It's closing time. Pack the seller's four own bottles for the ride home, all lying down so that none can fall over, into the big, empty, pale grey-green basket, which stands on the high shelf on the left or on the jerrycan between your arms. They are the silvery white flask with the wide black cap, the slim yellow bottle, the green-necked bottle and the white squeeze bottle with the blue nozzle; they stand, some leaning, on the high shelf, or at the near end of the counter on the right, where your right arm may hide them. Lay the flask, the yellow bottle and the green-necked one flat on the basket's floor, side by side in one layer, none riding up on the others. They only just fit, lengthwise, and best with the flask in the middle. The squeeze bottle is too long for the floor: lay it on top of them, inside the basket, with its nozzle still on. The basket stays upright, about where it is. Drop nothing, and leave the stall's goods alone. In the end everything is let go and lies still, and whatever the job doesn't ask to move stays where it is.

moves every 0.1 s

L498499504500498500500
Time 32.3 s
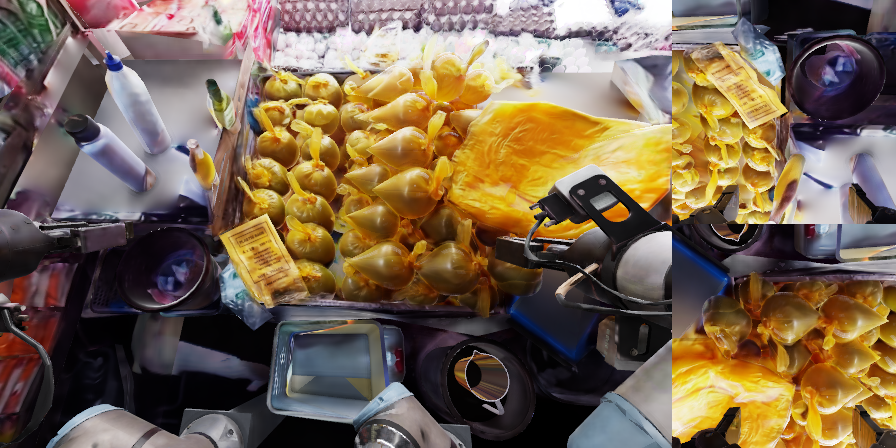C567 R563605287501589545400498506088 L408601293503587549400502503088

L494495515499494500500
L487490533497486500500
L477486555496478499500
L465485576495470499500
L453490594494463499500
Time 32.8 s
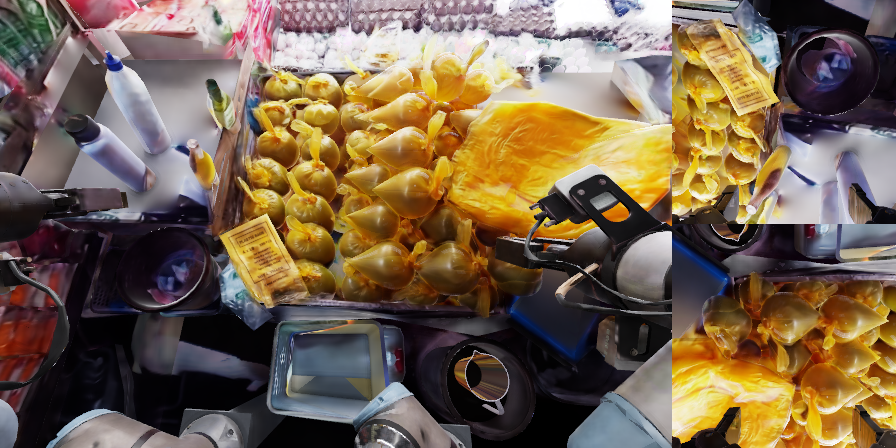C567 R563605287501589545400498506088 L403599305496589546401502486088

L440497608494458500500
L450501587496466500500
L441510591496465500500
L433520591496464500500
L424529593496463501500
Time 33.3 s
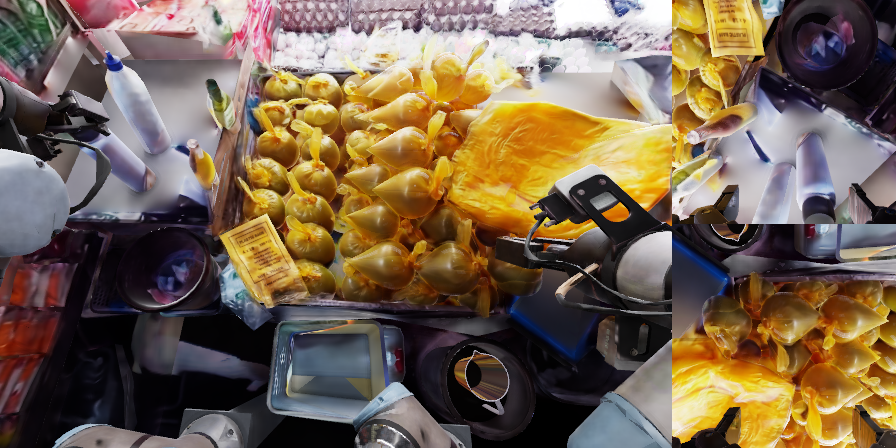C567 R563605287501589545400498506088 L385600333480591537413501450088

L420535589497464501500
L425536576497468501500
L440531557498476501500
L459522537499484501500
L475514521499490501500
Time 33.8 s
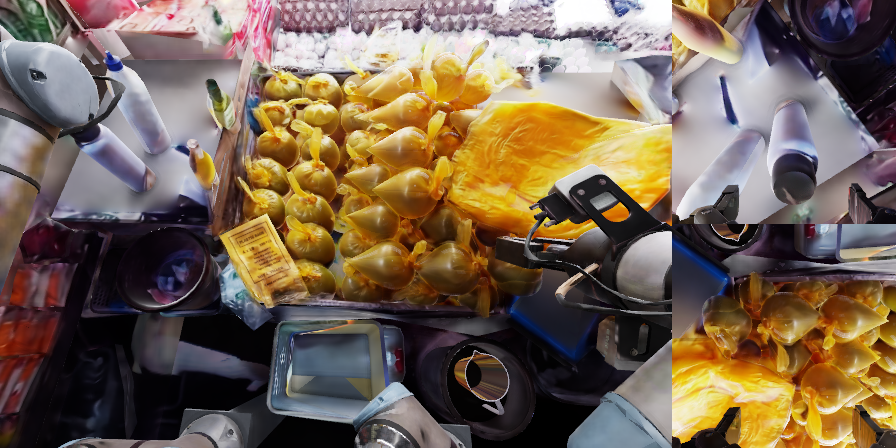C567 R563605287501589545400498506088 L365609354469591527432499427088

L487507511500495500500
L493503505
L497501502
L498500501
hold
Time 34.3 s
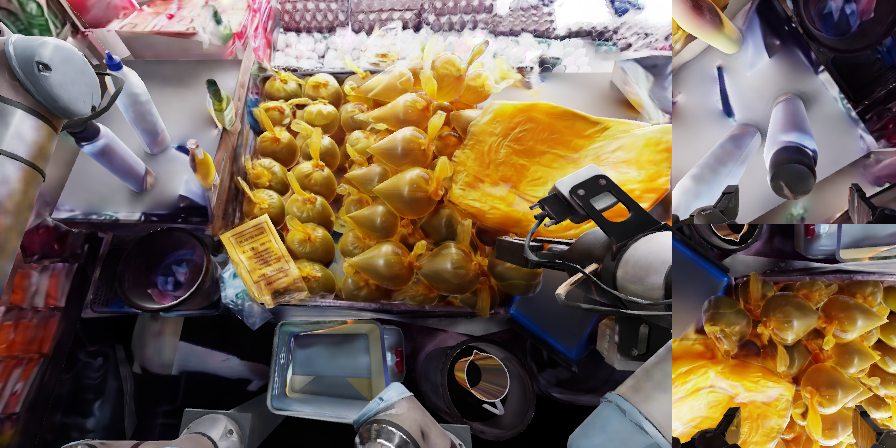C567 R563605287501589545400498506088 L363610356469591526434499425088

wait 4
R499500505501499500500
R498498518502495500500
R493497539505490500500
R486496564508483501500
R474496590511476501500
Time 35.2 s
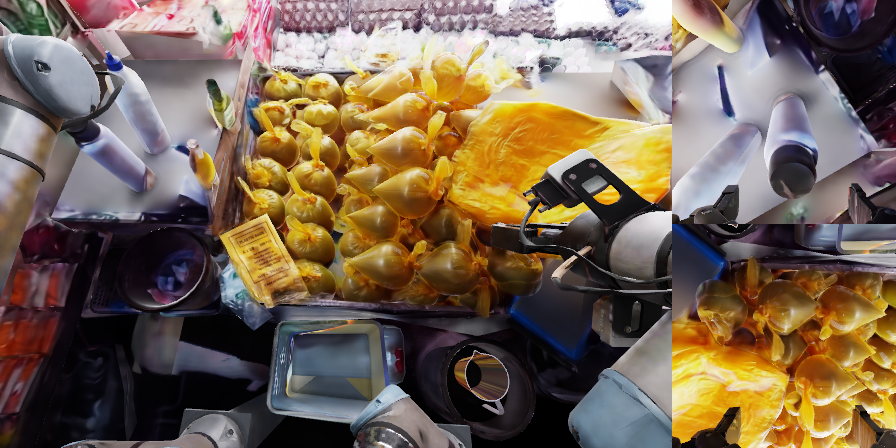C567 R561604295497588548400497498088 L363610356469591526434499424088

R456500613514469502500
R460501594512474502500
R441507606514470503500
R417515616515465504500
R428514593513472503500
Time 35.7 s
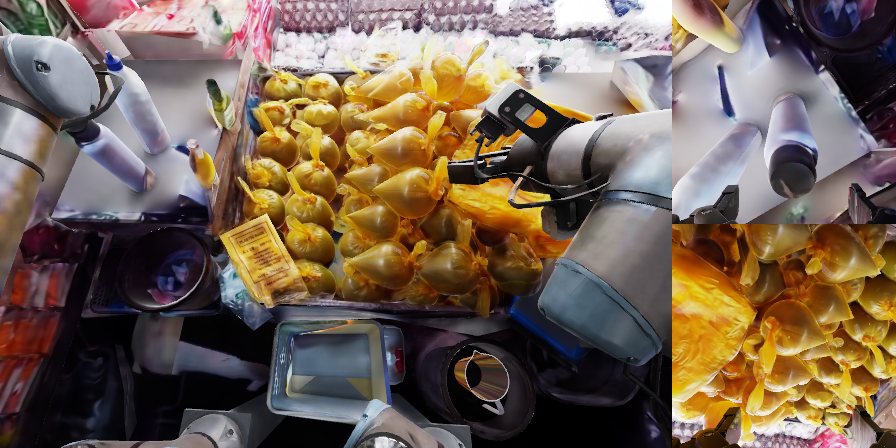C567 R546606326478580556405497468088 L363610356469591526434499425088

R400523602514467504500
R421519573511475503500
R390529580513469505500
R413524558510476504500
R379536563512470506500
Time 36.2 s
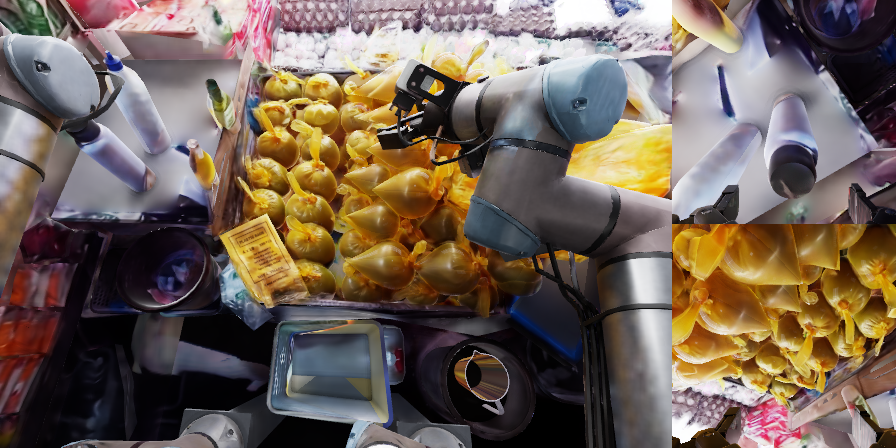C567 R518613350458571556420499441088 L363610356469591526434499425088

R405529545509477505500
R371541545511471506500
R399533531509477505500
R367545526510471507500
R397536516508478505500
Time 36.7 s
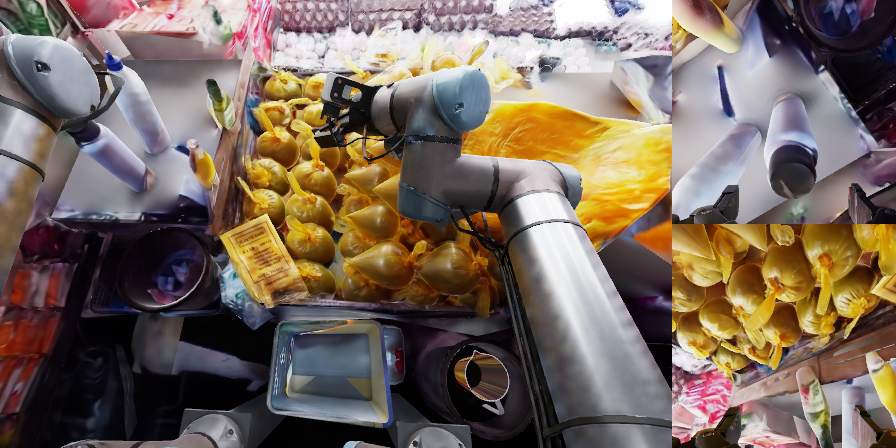C567 R484624362439563549439502421088 L363610356469591526434499425088

R370548508509473507500
R400537502507480505500
R380547493508476507500
R370553481509474507500
R395544482507479506500
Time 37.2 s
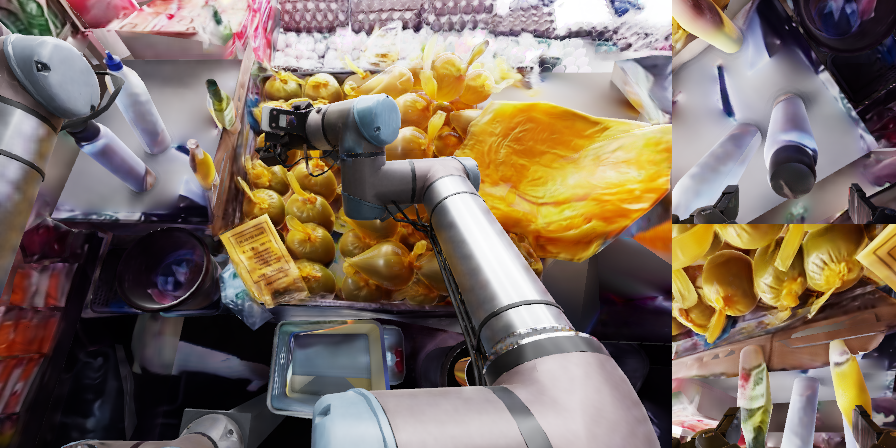C567 R449637361424554536460505409088 L363610356469591526434499425088

R395546475507479506500
R408542472506481506500
R426534475504484505500
R448524481503489503500
R469515488502493502500
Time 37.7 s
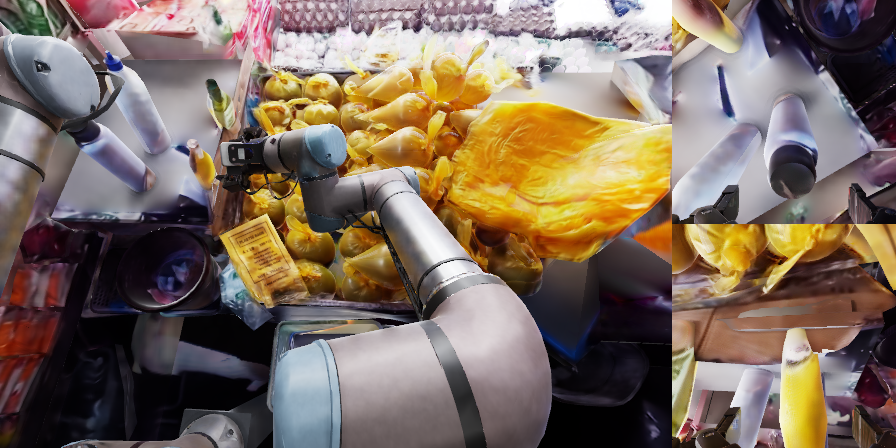C567 R424648354416548525477508403088 L363610356469591526434499425088

R483508494501497501500
R492504497
R496502499
R498501500
hold
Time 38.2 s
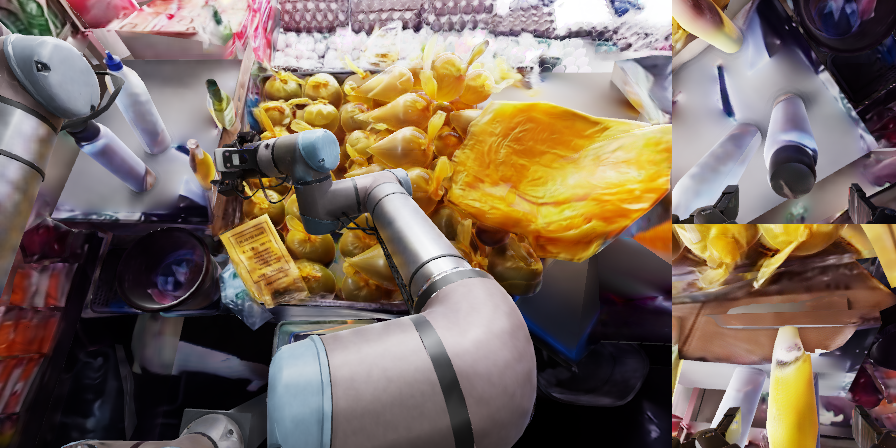C567 R421650352415548523478509403088 L363610356469591526434499425088

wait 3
R496502502500498500500
R490505504
R486508505500496500500
R482510506500495500500
R480511506500494500500
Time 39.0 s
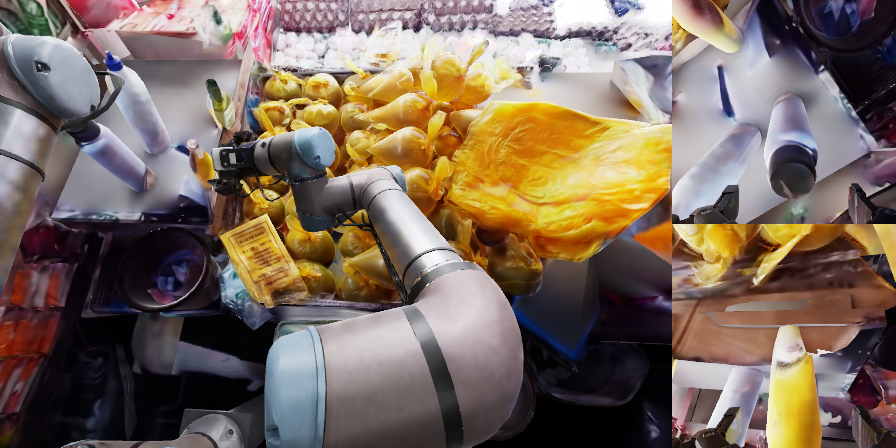C567 R417652354415548521481509402088 L363610356469591526434499425088

R483509505500495500500
R483509505500496500500
R482510504
R481511504
R480511504
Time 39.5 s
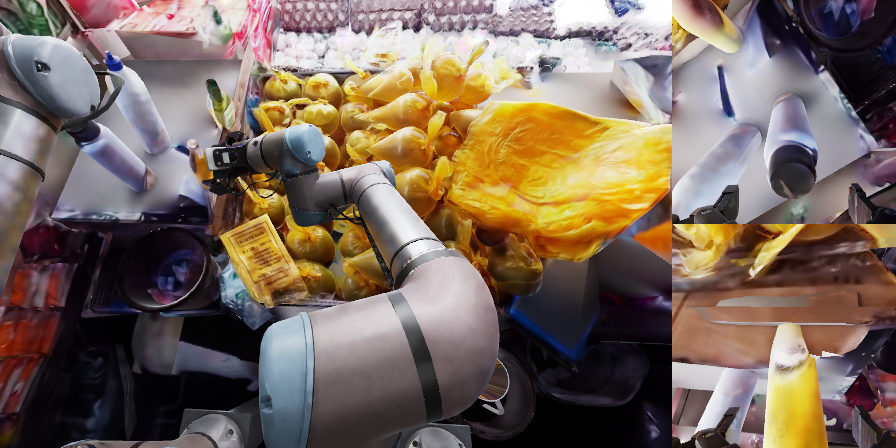C567 R412655355414548518485509402088 L363610356469591526434499425088

R482510504
R485508503
R488507503
R492505502
R495503501
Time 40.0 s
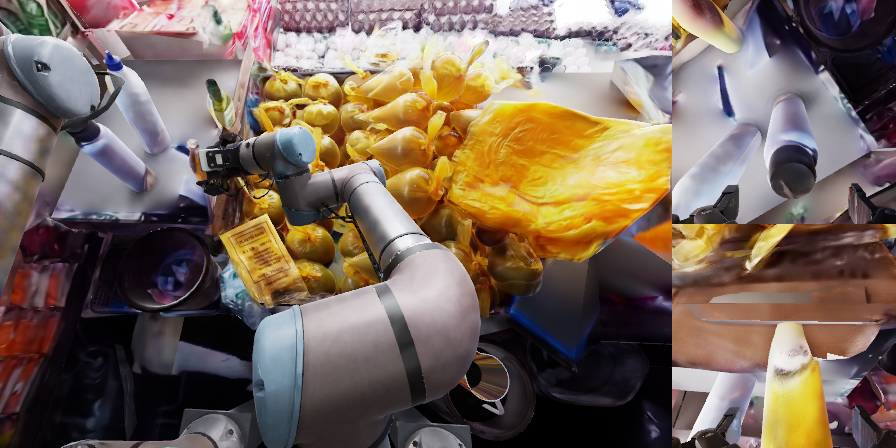C567 R408657356414548517485509402088 L363610356469591526434499425088

R497502501500500500460
R498501500500500500460
R499501500500500500460
hold
R500500500500500500460
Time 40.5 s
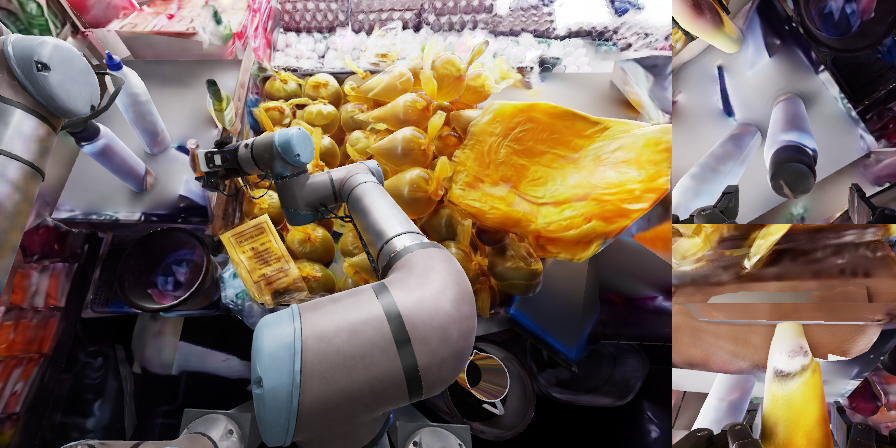C567 R407657356414548517485509402057 L363610356469591526434499425088

R501500500500500500460
R501500500500500500460
R501500500500500500460
R501494500500500500460
R500488500
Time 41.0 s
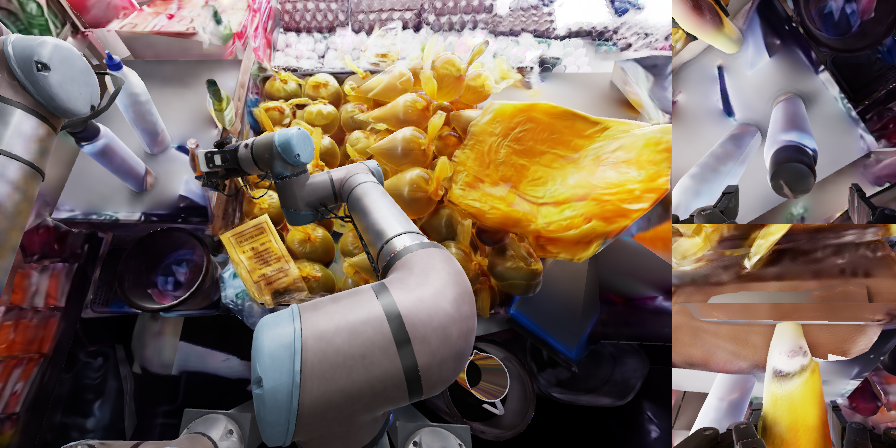C567 R407657356414548517485509402054 L363610356469591526434499425088

R500482500
R500476500
R500472500
R500471500
R500471500
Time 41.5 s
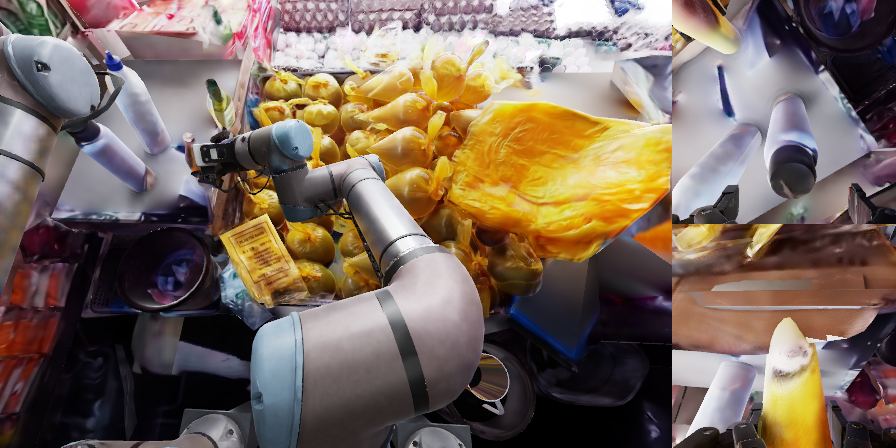C567 R407652356414548517485509401054 L363610356469591526434499425088

R500474500
R500480500
R500486500
R500491500
R500493501
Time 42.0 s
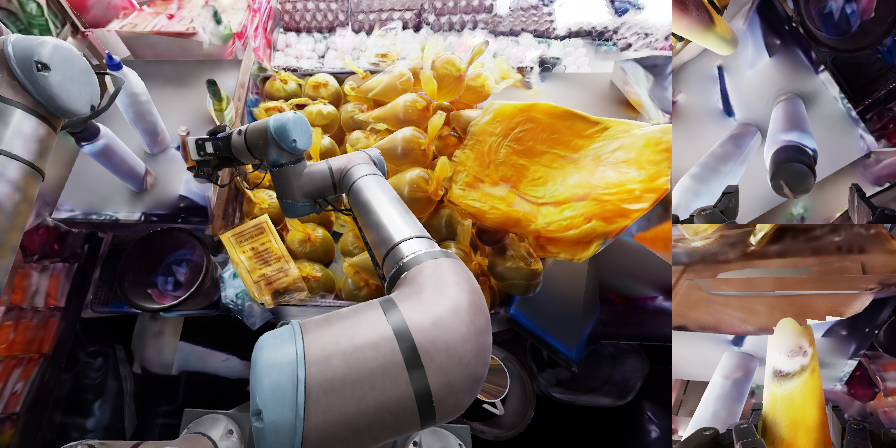C567 R407647356414548517485509401054 L363610356469591526434499425088

R500495501
R500497501
hold
hold
hold
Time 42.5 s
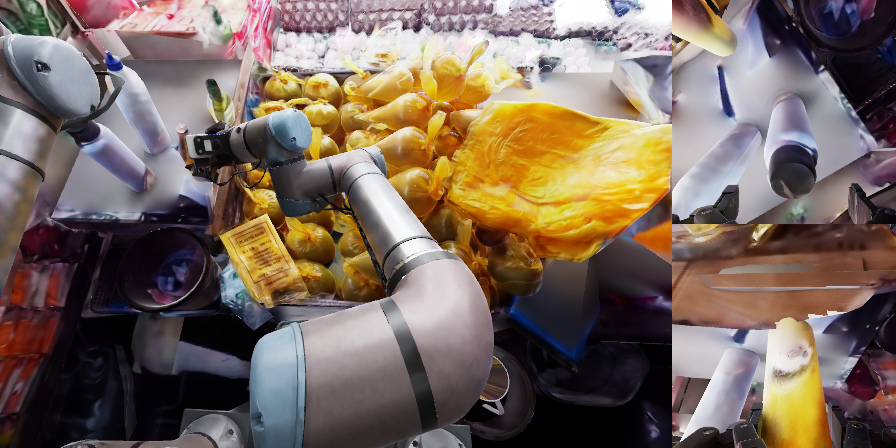C567 R407646356414547518485509402054 L363610356469591526434499425088

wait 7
R500501495498501499490
R501500483495504497490
R502498465490508495490
R505495440485512491490
R512495415479517488490
R522500391475522485490
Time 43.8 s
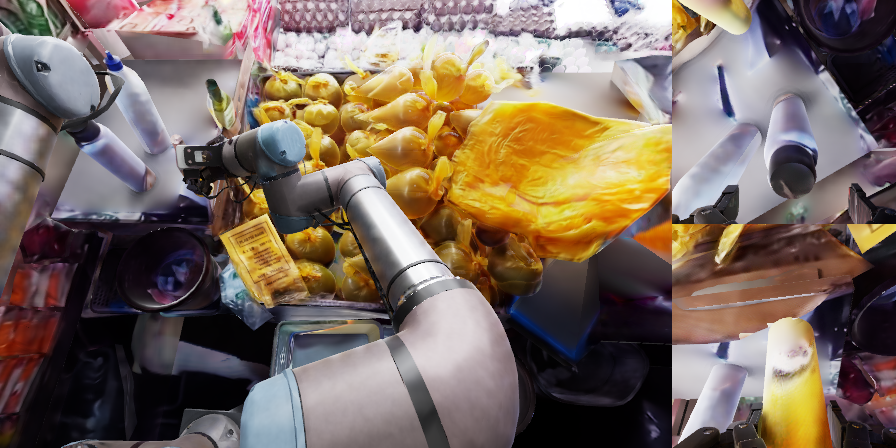C567 R408646344419556519476499403054 L363610356469591526434499425088

R534507369472526482490
R530508393478521485490
R542516381478524484490
R555524371479526482490
R546521395484521485490
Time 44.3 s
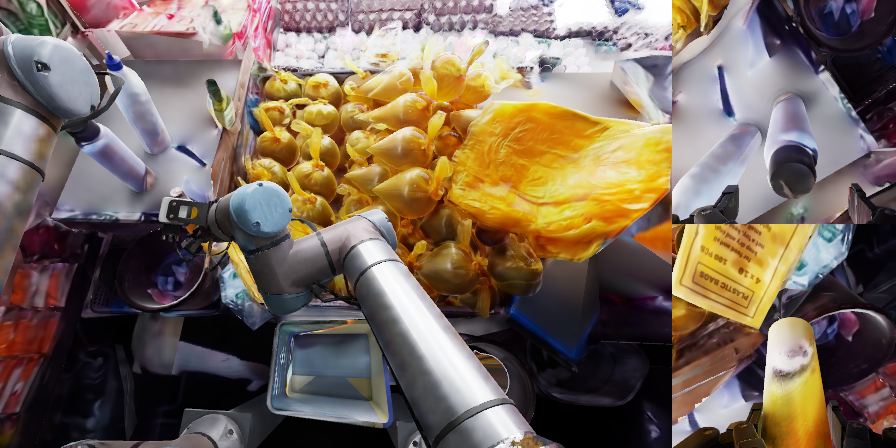C567 R420649309436574521451482415054 L363610356469591526434499425088

R559530383484524484490
R570538378485526482490
R558532402488521486490
R567538398489522485490
R571542401491522485490
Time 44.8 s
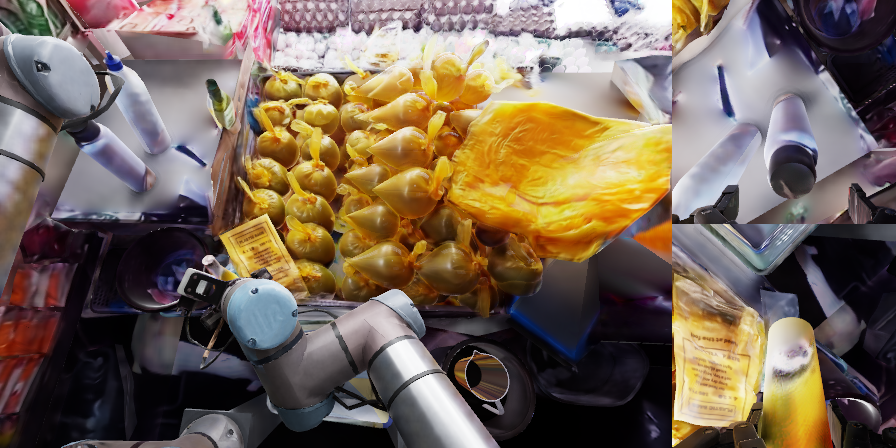C567 R439659276455586523429481432054 L363610356469591526434499425088

R557534423493517488490
R558536426494517488490
R553533437496515490490
R544527449497512492490
R531519464498509494490
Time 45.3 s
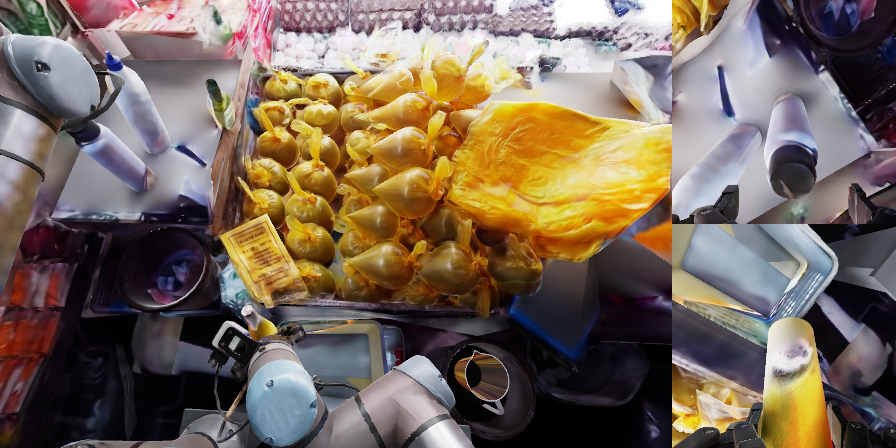C567 R456669255470592525417487446054 L363610356469591526434499425088

R519512478499505496490
R510506488500503498490
R505503494
R503501497
R501500498
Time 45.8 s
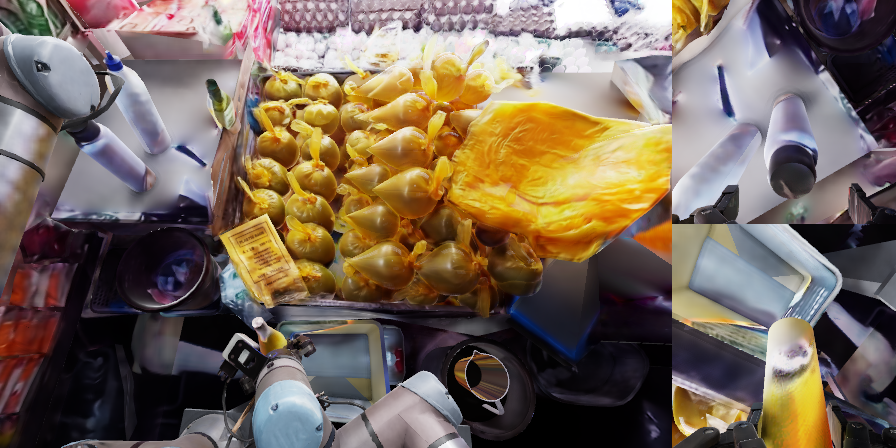C567 R460671251473593525415489449054 L363610356469591526434499425088

hold
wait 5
R500503502500499499490
R501512505500497496490
R502525509501493492490
R504541513502489488490
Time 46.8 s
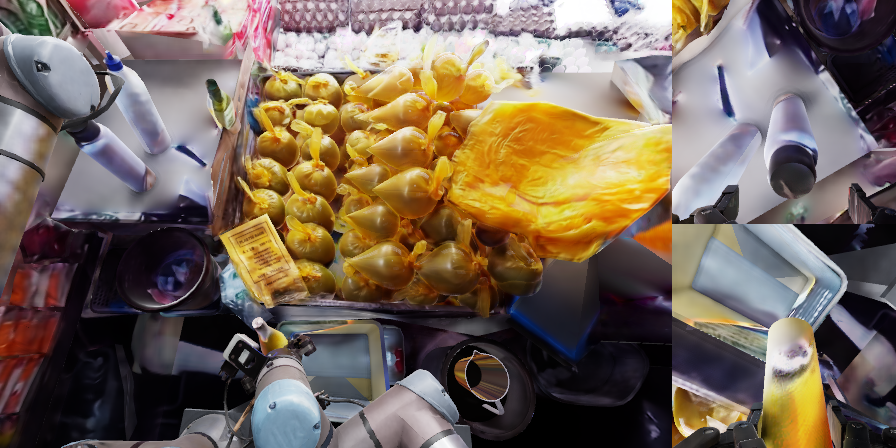C567 R460674252475593525415491447054 L363610356469591526434499425087

R506557517504485483490
R510572517504481478490
R515586515505477474490
R520596512504473470490
R526603507504470468490
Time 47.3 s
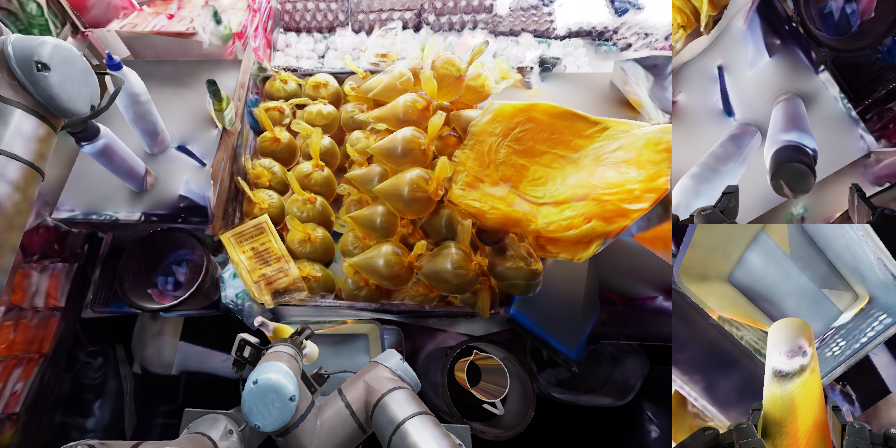C567 R463695257491596526429513431054 L363610356469591526434499425087

R532606500503468466490
R538605494503467465490
R543600487502467465490
R547592483501468465490
R549581479500470467490
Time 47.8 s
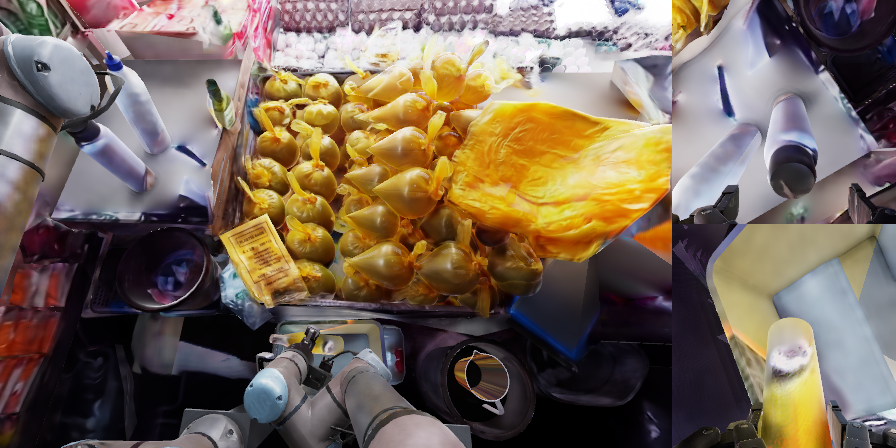C567 R474726256516594531464535414054 L363610356469591526434499425087

R548569478499472470490
R545557479499476473490
R538544481499480478490
R529531485499485484490
R520519490499490489490
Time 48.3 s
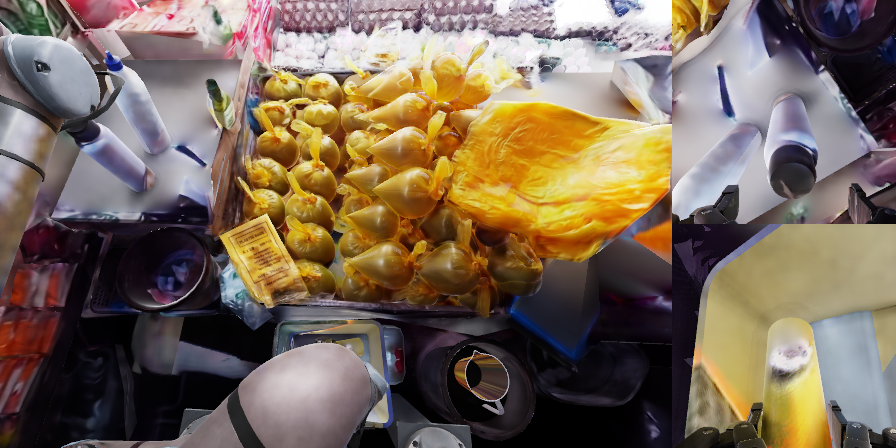C567 R486743251531587537496540409054 L363610356469591526434499425087

R512511494500495494490
R507506497500497497490
R504503498
R502502499
R502501499
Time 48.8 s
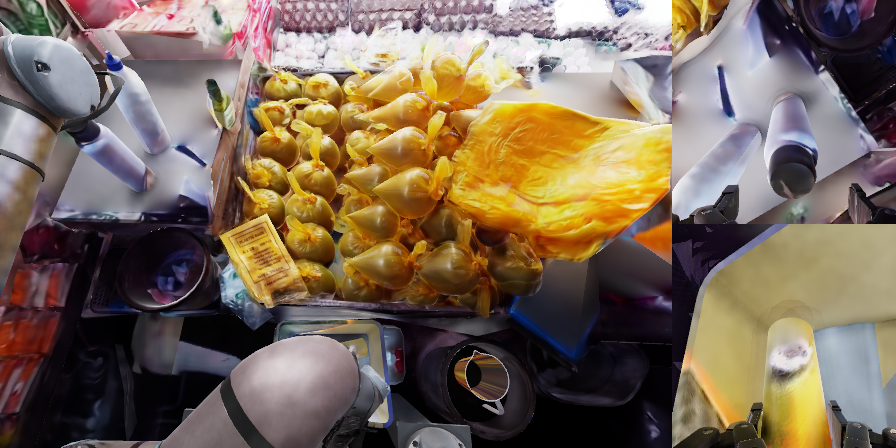C567 R488745250533586538500541409054 L363610356469591526434499425087

hold
hold
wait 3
R501505501
R503511501
R505516502
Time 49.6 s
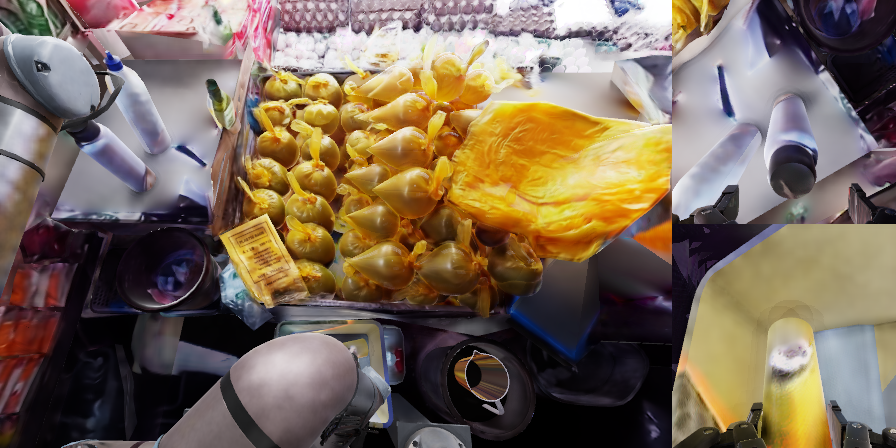C567 R489746249534586538501540409054 L363610356469591526434499425087

R506520503
R506522503
R505519503
R503519505
R501519507
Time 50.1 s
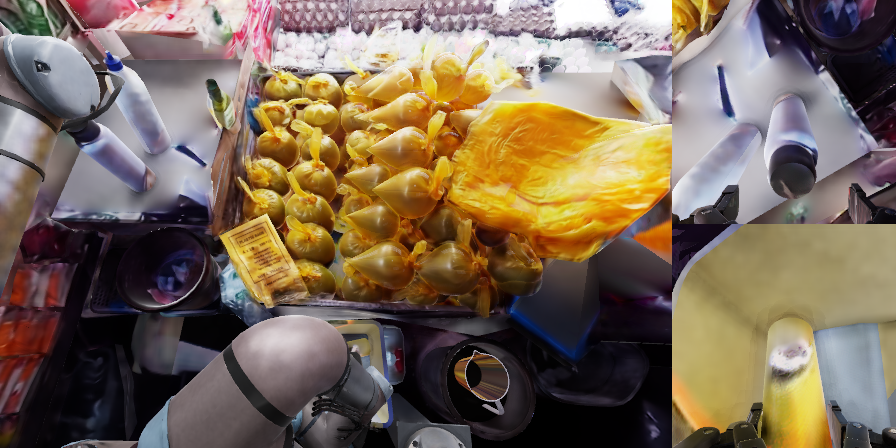C567 R491752250534586538501540409054 L363610356469591526434499425087

R499516506
R498517508
R498518508
R498515507
R497515508
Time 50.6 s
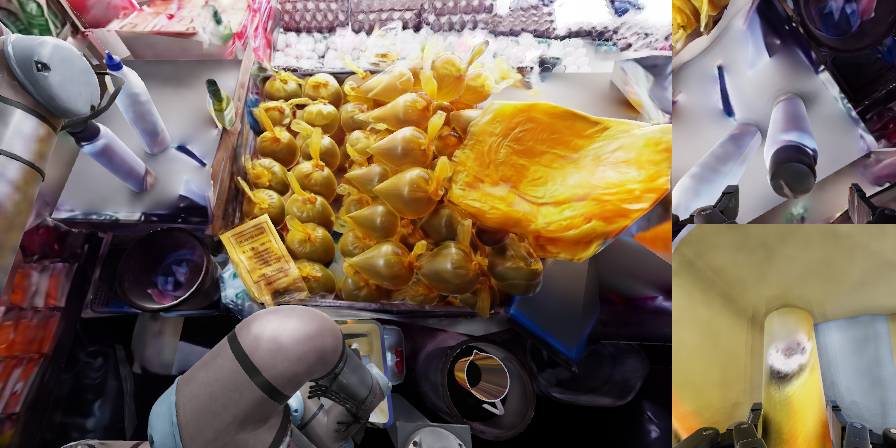C567 R491757252534586538501540409054 L363610356469591526434499425087

R496515508
R495513507
R495511506
R496508505
R497505503
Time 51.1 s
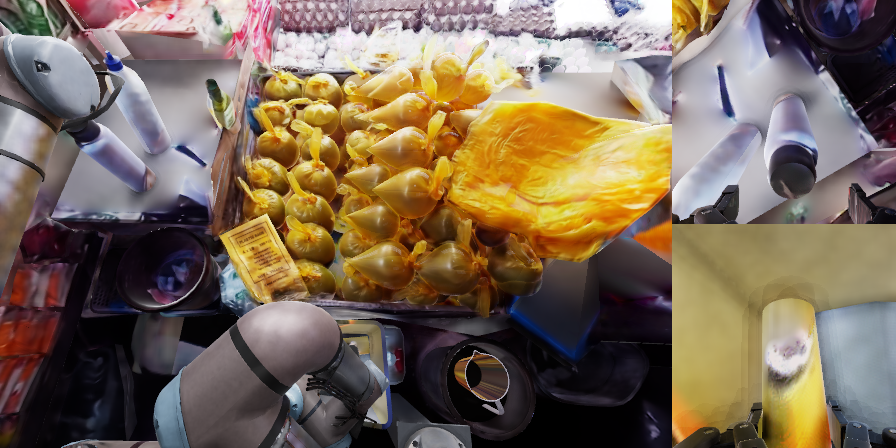C567 R489760254533586538501541409054 L363610356469591526434499425087

R498503502500501500514
R499501501500501500506
R499497502503500500506
R498493503506499501506
R498489504509498501500
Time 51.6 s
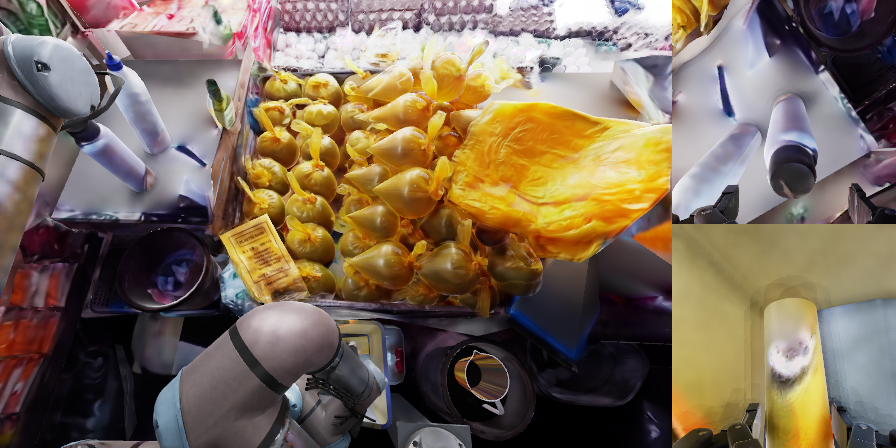C567 R489760255533585540501542409060 L363610356469591526434499425087

R498487504510498502500
R498486505510498502500
R498486505510498502500
R498488504508499502500
R499490502505499501500
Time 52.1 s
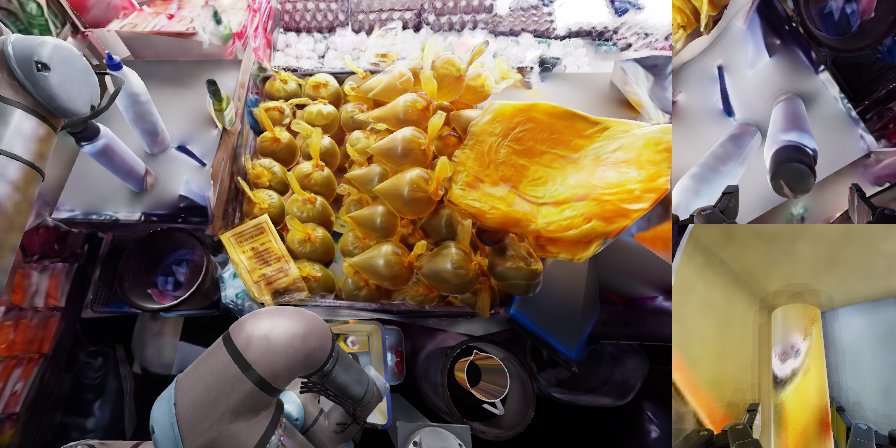C567 R488756256531582549501551414059 L363610356469591526434499425087

R499493501503500501487
R500494500501500500487
R500495500501500500487
R499494501
R500493500
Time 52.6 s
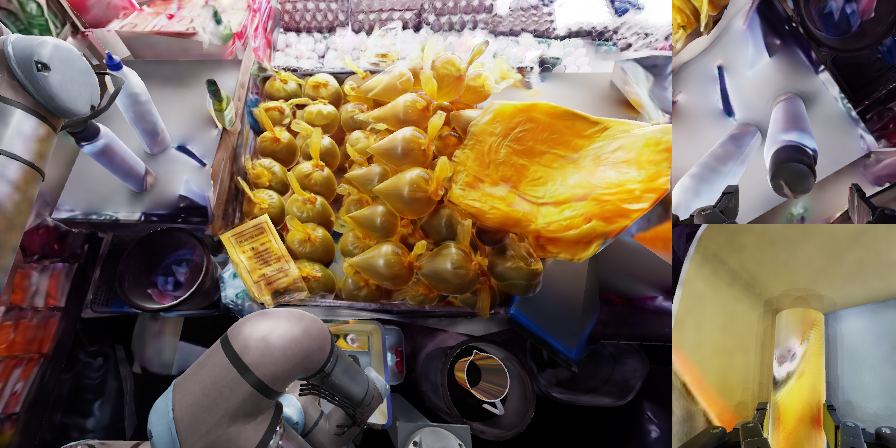C567 R488754256531581551501553415047 L363610356469591526434499425087

R499492500
R499487498
R499483496
R499480494
R500478493
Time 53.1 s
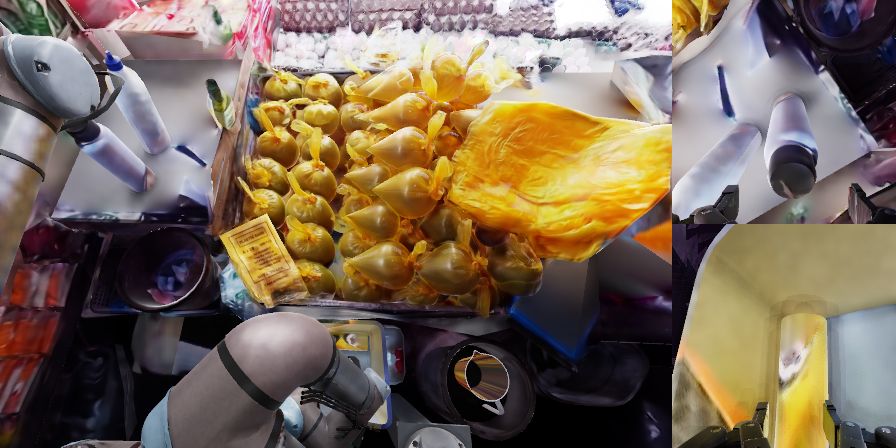C567 R488751256531581551501553415047 L363610356469591526434499425087

R500480493
R500485495
R500490497
R500495498
R499497499
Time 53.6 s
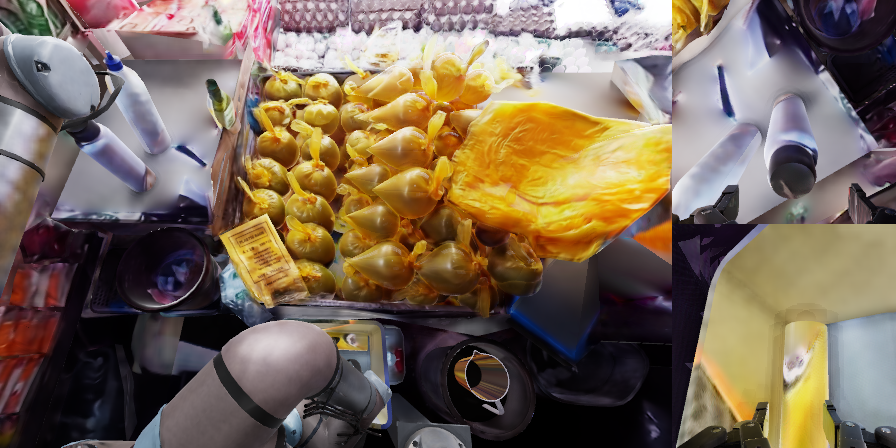C567 R488747254531581551501553415047 L363610356469591526434499425087

hold
hold
hold
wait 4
R496497502501501503500
R483485507504504510500
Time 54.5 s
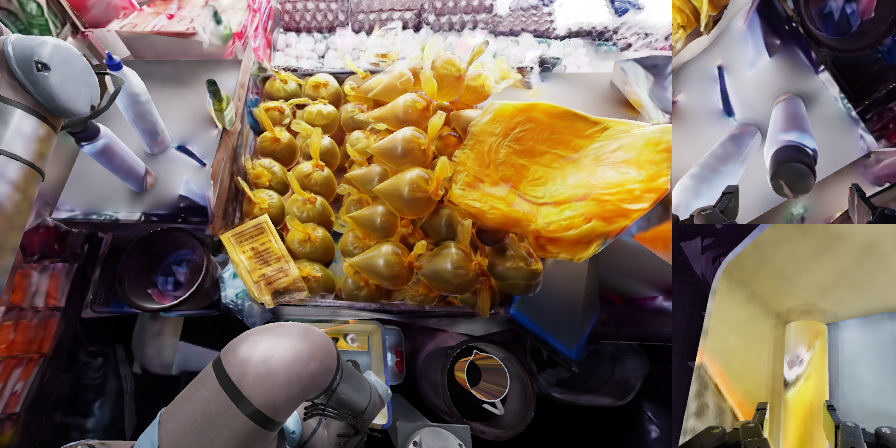C567 R488746254530581551501553415047 L363610356469591526434499425087

R463467514507509521500
R441444520511514534500
R423420523514518547500
R410396522515521557500
R428413516511516547500
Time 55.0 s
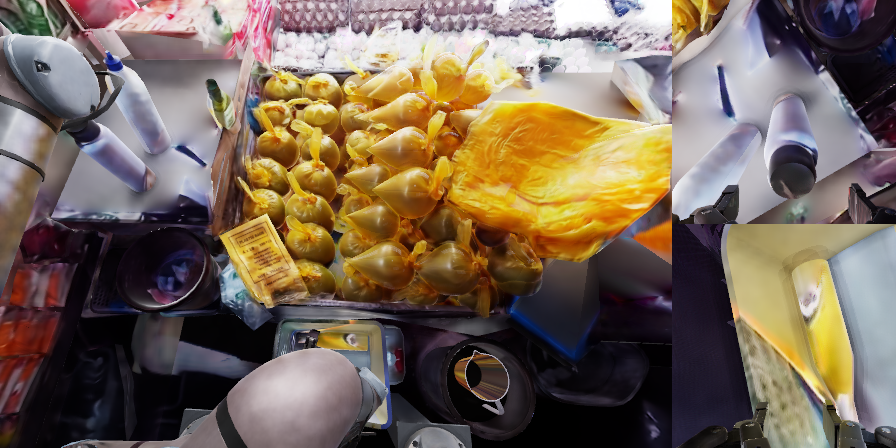C567 R470728259508582557468556424047 L363610356469591526434499425087

R426398512510516551500
R429388505508515554500
R445409502506511543500
R446399497504511545500
R452399492503509544500
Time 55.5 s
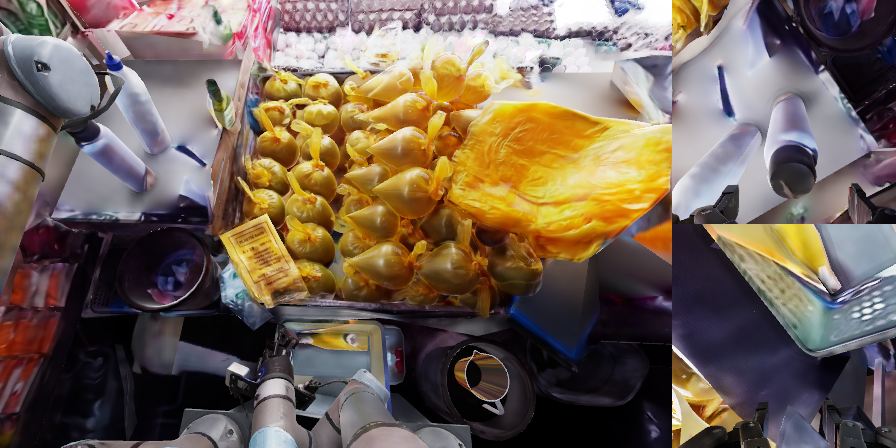C567 R450699261477573564433536435047 L363610356469591526434499425087

R458402488502507542500
R468419488501505534500
R479444490500503524500
R488466494500502514500
R494482497500501507500
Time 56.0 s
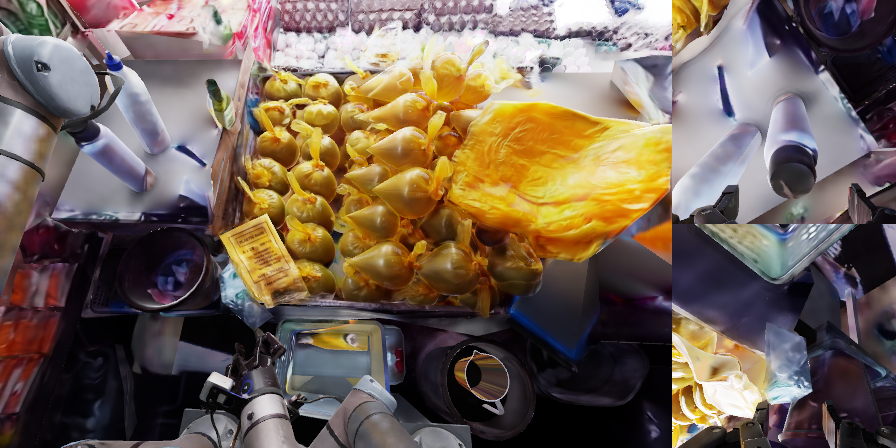C567 R441677258458562566422513439047 L363610356469591526434499425087

R497492498500500503500
R499497499
hold
hold
hold
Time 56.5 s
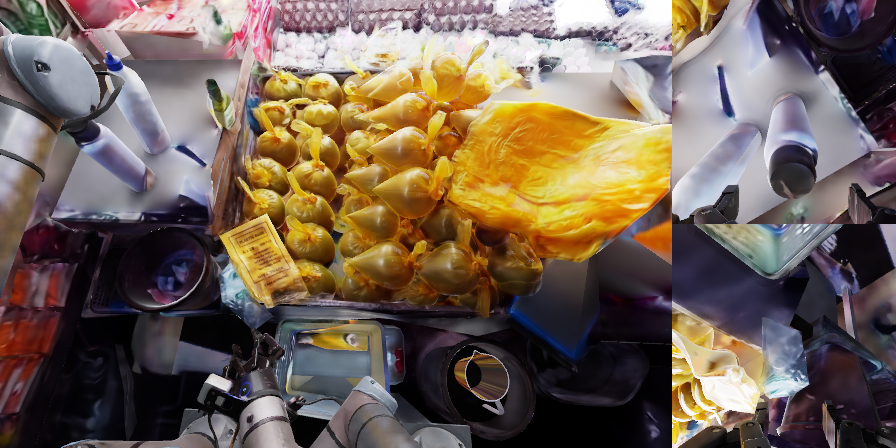C567 R441675258457562566422511439047 L363610356469591526434499425087

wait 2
R498499505
R491497516500501502500
R480494533501503503500
R468490555501504505500
R458485579502506506500
R450481602502507508500
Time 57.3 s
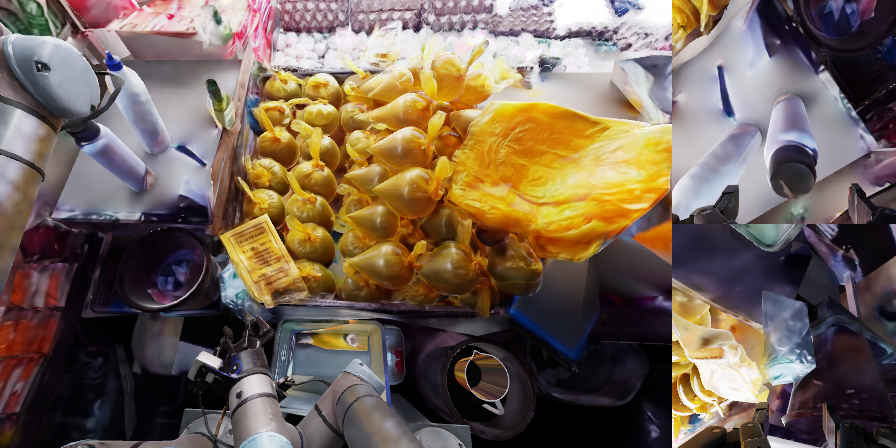C567 R434673269457559568420509441047 L363610356469591526434499425087

R447477623503508509500
R459482600502506507500
R461480612503507508500
R465478625503507508500
R473482602503506507500
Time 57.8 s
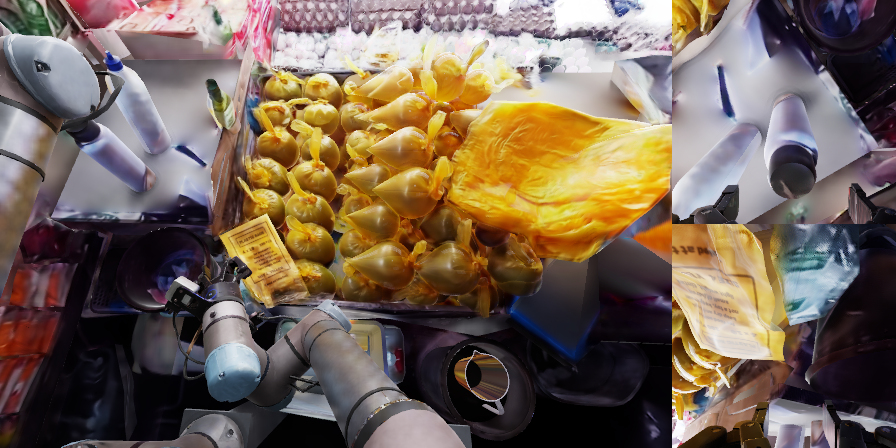C567 R420667303457554572415503447047 L363610356469591526434499425087

R476479618503507507500
R482477630504507508500
R487481605503506506500
R493479617504507507500
R500478624505507508500
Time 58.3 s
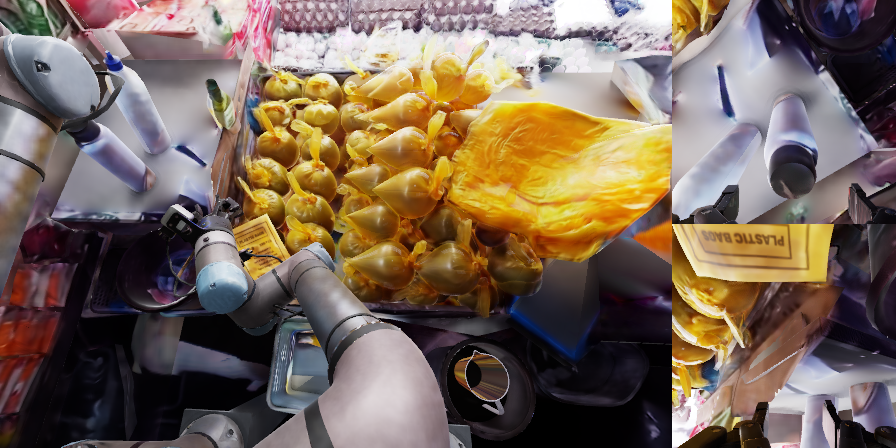C567 R414660337458548577412499453047 L363610356469591526434499425087

R506476633505507508500
R507482605504506506500
R513482602504506506500
R517483595504505505500
R519484590504505505500
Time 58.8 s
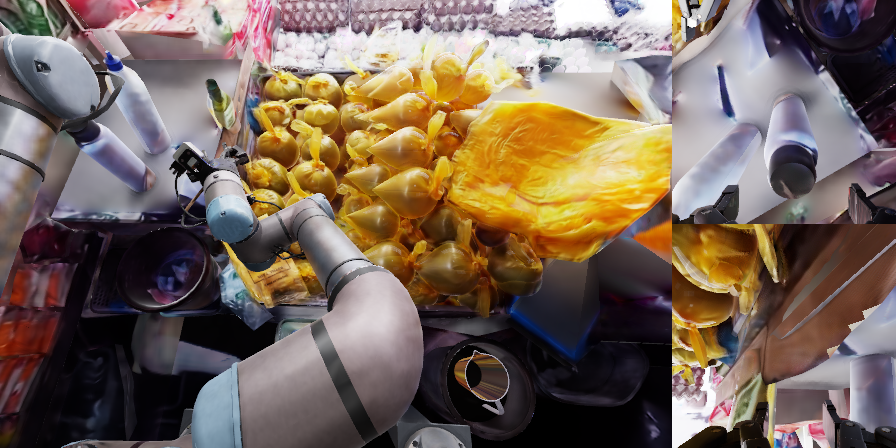C567 R415654371460541582409494459047 L363610356469591526434499425087

R519486579504505504500
R516489560503504504500
R511493539502502502500
R506497523
R503499512
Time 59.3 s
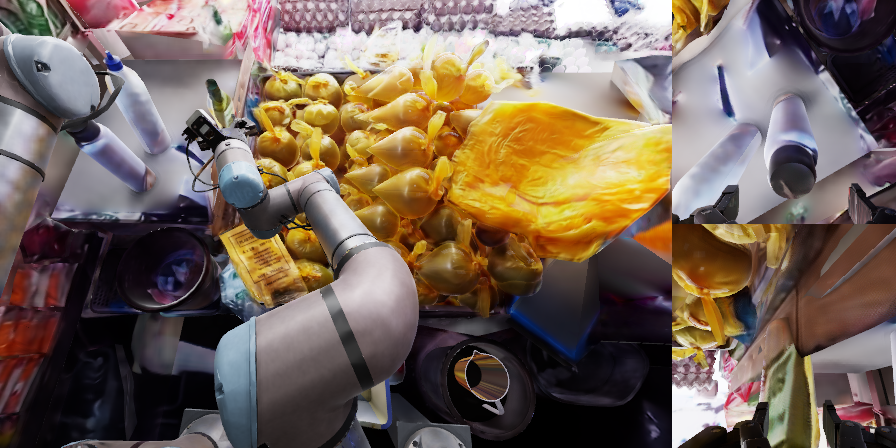C567 R419651388462538584408492462047 L363610356469591526434499425087

R501500506
R500501503
R500501502
hold
hold
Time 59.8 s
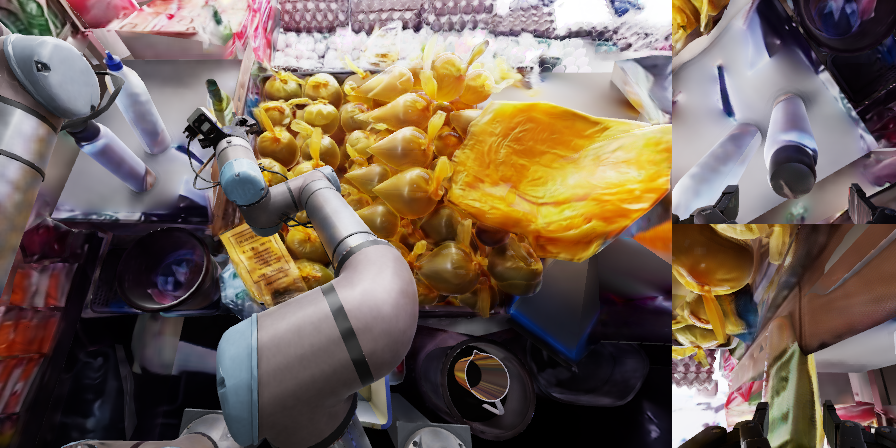C567 R420651389462538584408493462047 L363610356469591526434499425087

hold
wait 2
R500501502500501500540
R499502505500502500540
R497505510500502500540
R495506514500502501540
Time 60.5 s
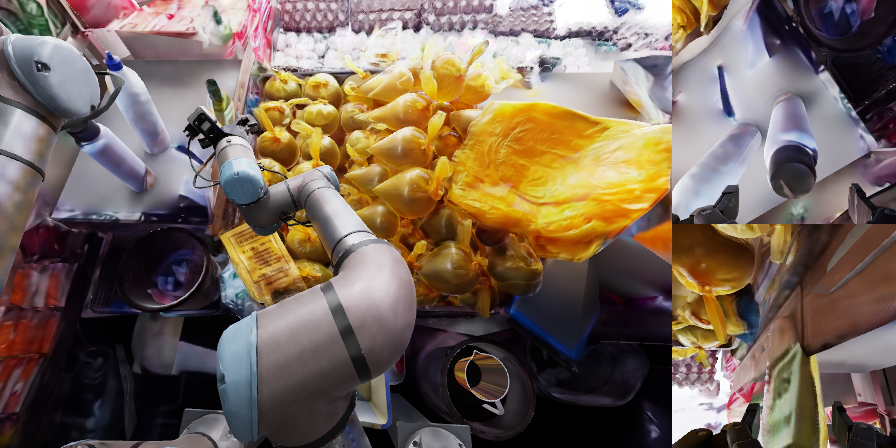C567 R420651390463538585408493463068 L363610356469591526434499425087

R493508517500501501527
R492508519500500500514
R492508518
R492508519
R492509519
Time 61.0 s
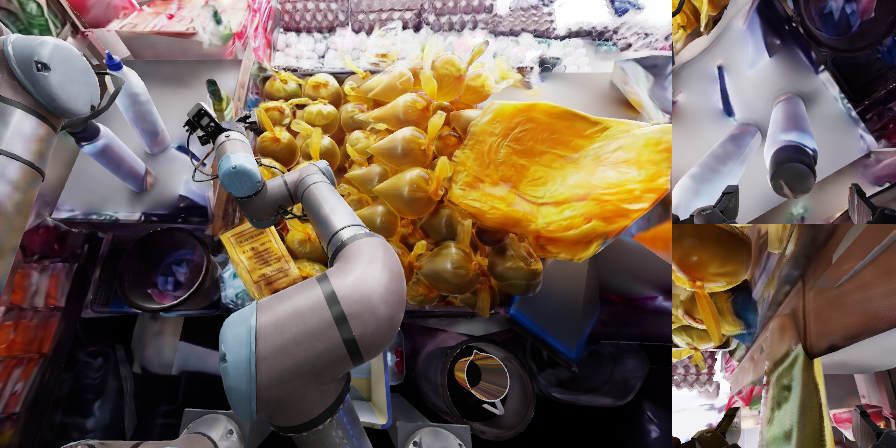C567 R417654396463538585407492463088 L363610356469591526434499425087

R491509520
R491509521
R492508518
R494506515
R495505512
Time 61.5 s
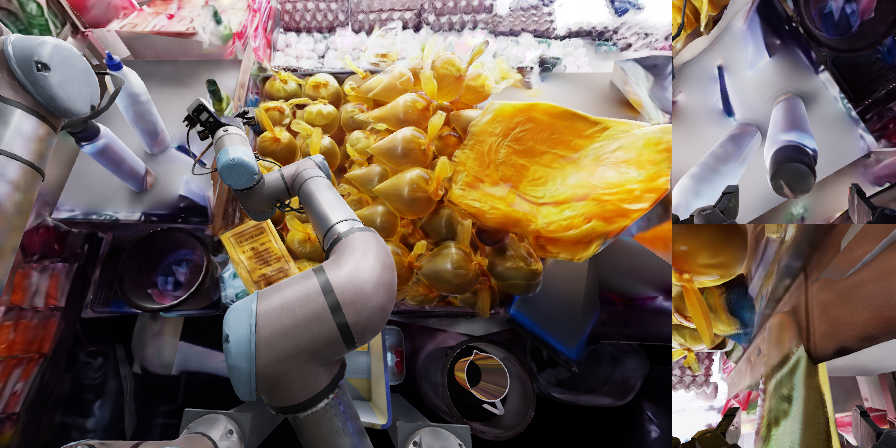C567 R415656401463538585407492463088 L363610356469591526434499425087

R497503508
R498502505
R499502503500500500460
R499501502500500500460
R500501501500500500460
